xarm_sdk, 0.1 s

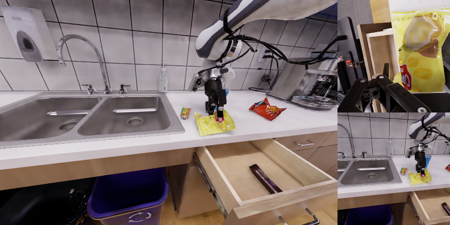R 573 116 227, -66 16 -74, 72 -16 -68, 73. Camera 250 407 441, 86 -23 -46, -24 -97 5
arm.set_servo_cartesian([573.4, 115.7, 226.8, -137.5, -0.3, 76.9])
arm.set_gripper_position(713)

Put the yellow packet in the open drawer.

arm.set_servo_cartesian([575.1, 116.4, 225.4, -137.9, 0.2, 76.8])
arm.set_gripper_position(718)
